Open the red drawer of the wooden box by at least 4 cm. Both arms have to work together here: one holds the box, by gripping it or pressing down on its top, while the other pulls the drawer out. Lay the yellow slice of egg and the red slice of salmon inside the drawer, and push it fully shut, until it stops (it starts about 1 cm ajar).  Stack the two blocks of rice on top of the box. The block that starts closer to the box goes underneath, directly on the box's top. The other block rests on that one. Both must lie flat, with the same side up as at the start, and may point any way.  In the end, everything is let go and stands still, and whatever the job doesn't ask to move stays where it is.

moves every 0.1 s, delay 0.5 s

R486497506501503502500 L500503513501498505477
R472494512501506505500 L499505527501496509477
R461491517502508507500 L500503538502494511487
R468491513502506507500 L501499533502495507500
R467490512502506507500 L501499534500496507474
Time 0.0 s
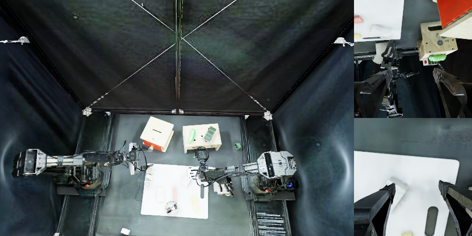C564 R530805313486595529599513507064 L470767324588544519486486598064

R462489513502506508500 L502499538499496509474
R457487516502507508500 L501500545497494510486
R466489513502506507500 L501498536498496507500
R467489513502506507494 L501497536498498506484
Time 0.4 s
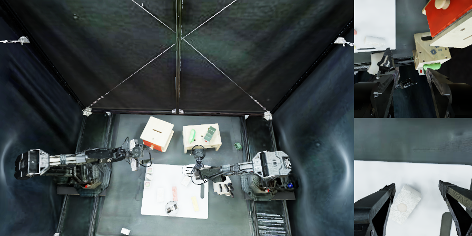C564 R523804317484594531599516501064 L469770331581554522485482597041

R462487513502507508494 L501497539497500505484
R457486515502508509500 L500497546496499506500
R466487512502506507500 L500495536497498503500
R466487512502506507500 L500495535496500502500
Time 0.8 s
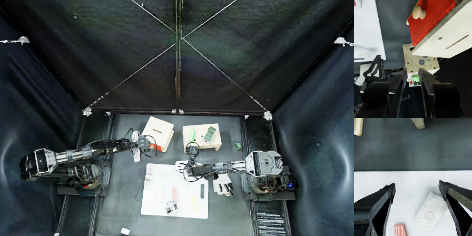C564 R513803321481592534597522495064 L469773341574563524484481597016

R462485513502507508500 L502494539496503501500
R457484515503508509500 L500494547495503500500
R467486513502506507500 L500493537496501499500
R466484512502505507500 L500495533496503497500
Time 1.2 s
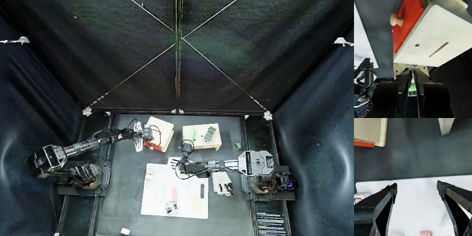C564 R501801327477590538595529487059 L469775355566572521485484598000

R463483513502506508500 L501496533496505496500
R463483514503507509500 L500497535496504496500
R467482513503506508500 L499496532497503496500
R477485508502504506500 L500493521499502497500
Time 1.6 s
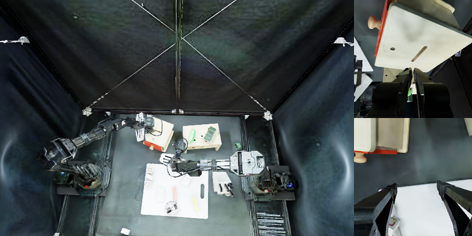C564 R491799331475588541591535480059 L469776365564575515490489599000

R481485508501503505500 L501491513500501497500
R482485509501503506500 L501492508
R482485509501503506500 L501493507
R484485508502503505500 L500492508
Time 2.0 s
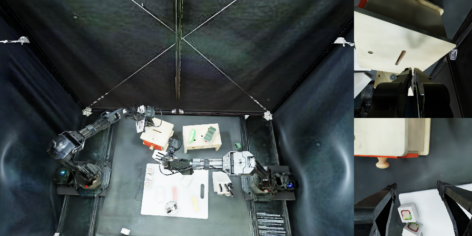C564 R480797335473585545587542474059 L469779376565575505495497600000

R486486507502502504500 L500491508501500498500
R487485506501502505500 L500490508
R488485504501501505500 L500491508
R489485505501502505500 L499491508502500498500
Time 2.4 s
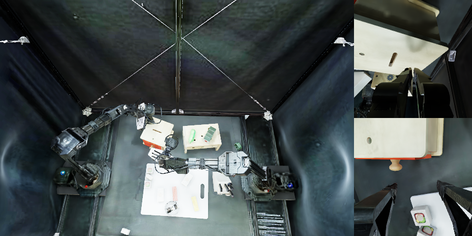C564 R475796338472584547585545471059 L469780379566575502497499600000

R489485504501502504500 L500491507502500497500
R489485505501501504500 L499490508502500497500
R491486504501501504500 L500490507502499498500
R493486503501500504500 L499490506
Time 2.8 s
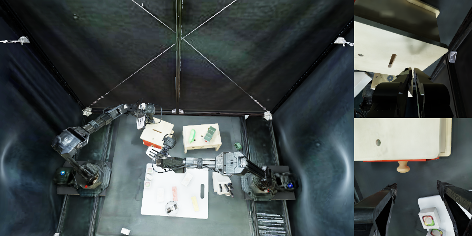C564 R472796340472583548583546469059 L470781379566575501498500600000

R495487501501500503500 L500489506502499498500
R494486500501500503500 L501489506502500497500
R494486501501500503500 L500490505
R495487501501500503500 L499492504
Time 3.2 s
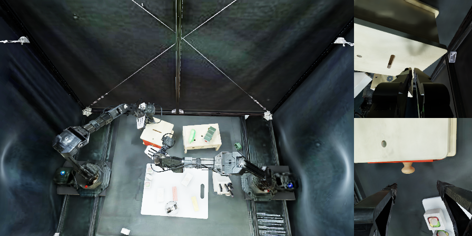C564 R470796341472582549582547468059 L470781380566575501498500600000

R496489501 L500495501
R497490500 L500496500
R498492500 L500497500
R499494500
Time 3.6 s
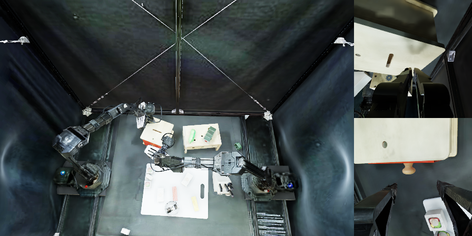C564 R470796341472582549582547468059 L470780381567575501498500600000

R499495500
R499494499
R499494499
R500496500
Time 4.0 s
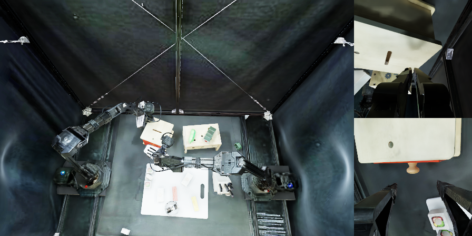C564 R468794342470582550581549468059 L470779381568574502498499600000

R500498499
hold
hold
hold
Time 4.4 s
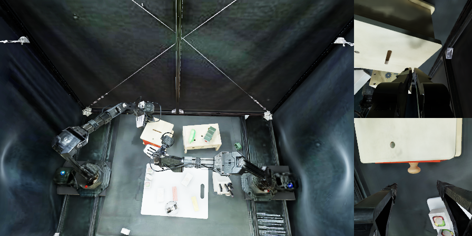C564 R468793342470581550581550468059 L470778381568574502498499600000

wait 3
R497510507 L495509503
R494517511500499500500 L492514506
R493521513 L490518506
R494524516 L493520502497499501500
R495523514500499498500 L497520498497499502500
R496521511 L499518496497500502500
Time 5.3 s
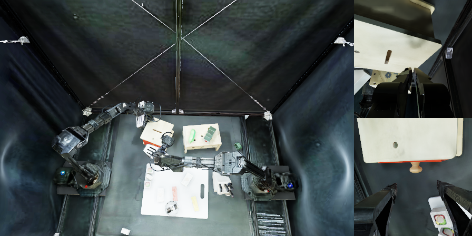C564 R468792342469581550580550468059 L470778382568573502498498600000

R496519509 L500516496
R497517507 L499515496
R498515507500499498500 L499514496
R498515506 L499514496
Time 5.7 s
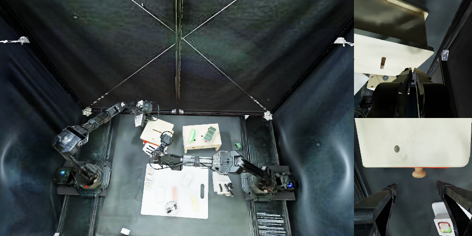C564 R466796345468581550580551468059 L467781384569573503498497600000

R498516506 L499515495
R499516507 L499517495
R499515507500499498500 L499517495
R499512505 L499513496
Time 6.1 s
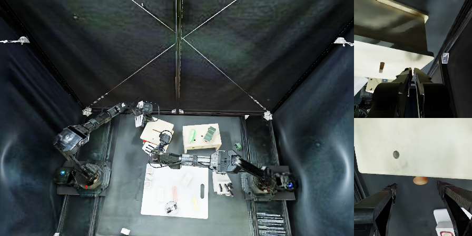C564 R464799347467580550580551469059 L467783384569573503498497600000

R500510504 L499511495
R501510503 L499510496
R501510503 L499511495
R501509503 L499510496
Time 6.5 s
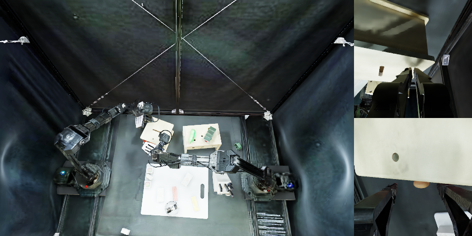C564 R464801348467580550580551470059 L467785384569573503498497600000

R501510503 L498510495
R501507503 L499510495
R500504502 L499509496
R500502501 L499509496
L499509496
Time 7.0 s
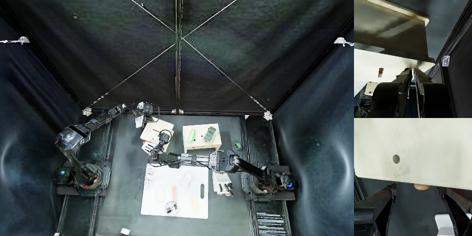C564 R463802349467580549580551470059 L467785384569573503498498600000

L499509495
L499510495
L499509496
R500500499500500500460 L499509496
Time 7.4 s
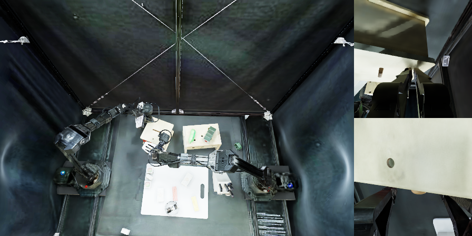C564 R464803349468581549581550470059 L467785384569572503497498600000

R501501500500500500460 L499510495
R500501500500500500464 L499509496
R501501500500500500483 L499509496
R500499500500500500486 L499510496
R501500501500500500486 L499510496
R500499501500500500486 L499510495
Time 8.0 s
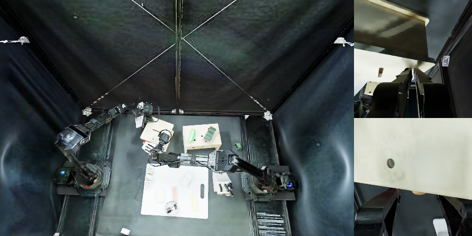C564 R464804349468581549581550470036 L467785384569572503497498600000

R497499492 L499510495
R494499484 L499510495
R490499475 L499510495
R485499464 L499510495
R484499459 L499508496
R486499462 L499510495
R488498469 L499510495
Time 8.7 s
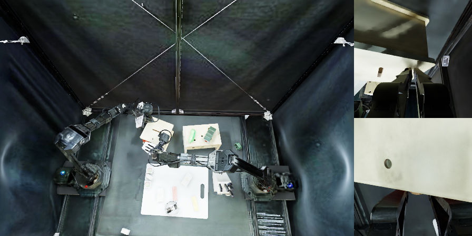C564 R464804349468581549581550470024 L467785384569572503497498600000

R490498474 L499510495
R491498477 L498510496
R493499480 L498510496
R493499482 L499509496
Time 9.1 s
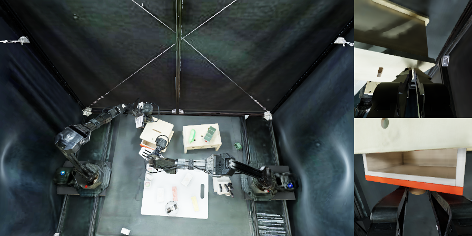C564 R460804341469581549581550470024 L467785384569572503497498600000

R494499483 L499510495
R494498485 L499510495
R496499487 L499509496
R495499487 L498510496
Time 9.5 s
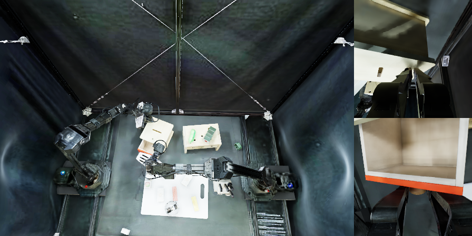C564 R457804334469581549581550470024 L467785384569572503497498600000

R495499487 L499510496
R496498488 L499510495
R497499489 L499510495
R497499491 L499510495
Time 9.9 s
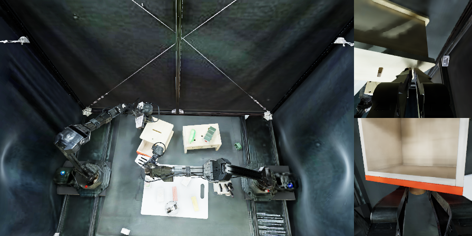C564 R456804332469581549581550470024 L467785384569572503497498600000

R497499491500499501524 L499510495
R497499491500499501524 L499510495
R498499492500499501518 L499509495
R499500495 L499510495
